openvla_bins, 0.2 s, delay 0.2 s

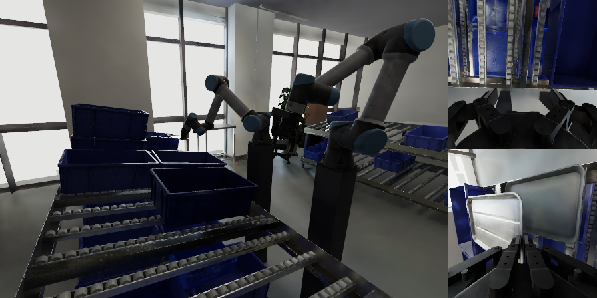R -384 -101 1893, -45 58 68, 29 82 -50, 5. L 248 -9 896, -23 92 31, -54 -39 75, 85. Camera 670, 0 -97 -26

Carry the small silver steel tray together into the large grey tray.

126 160 146 117 126 120 0 128 128 128 128 128 128 254
